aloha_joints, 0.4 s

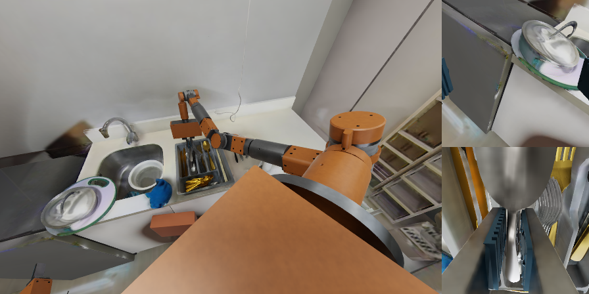R joints 157 -91 -58 -35 -26 107 18, 604 -337 107, -13 12 -98, -56 -83 -2, 10. L joints -66 -94 100 -131 15 40 -24, 467 383 146, 93 -1 -36, 9 -96 27, 88. Torso joints 310. Base. Head -45 48. Camera 41 -42 755, 48 -47 -74, -71 -71 -1
[-1.157, -1.644, 1.754, -2.291, 0.264, 0.696, -0.416, 1.00, 2.739, -1.591, -1.009, -0.619, -0.449, 1.864, 0.307, 0.11, 0.310, 0.000, 0.000, 0.000, -0.786, 0.838]

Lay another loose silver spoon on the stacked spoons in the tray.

[-1.157, -1.644, 1.754, -2.291, 0.264, 0.696, -0.416, 1.00, 2.732, -1.593, -1.010, -0.627, -0.449, 1.868, 0.305, 0.00, 0.310, 0.006, 0.001, 0.000, -0.786, 0.837]
